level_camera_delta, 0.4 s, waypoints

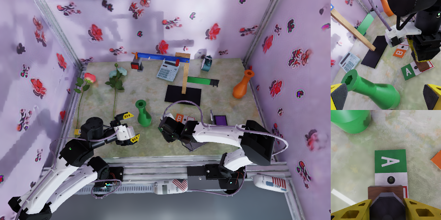R 1 863 380, -30 84 45, 84 2 54, 30. L -150 702 337, 77 37 53, 29 54 -79, 79. Camera 942, -2 86 51, 100 2 0

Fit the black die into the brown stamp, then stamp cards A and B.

R513519493497499493489 L500500500500500500501
